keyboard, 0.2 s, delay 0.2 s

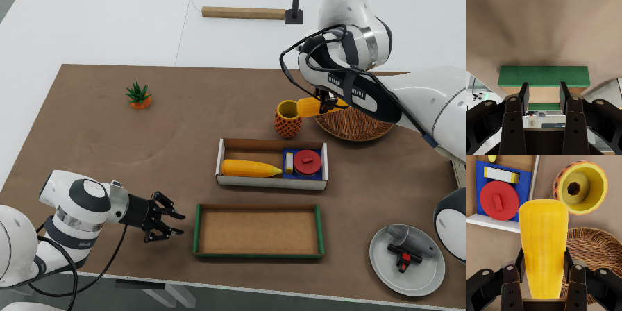R 198 762 629, 3 100 -1, -12 2 99, 47. L -201 891 333, 72 69 -2, 3 0 100, 40. Camera 949, -5 85 52, 100 6 0

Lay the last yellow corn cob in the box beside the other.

R> a20 s8 e1 x40 L> x1
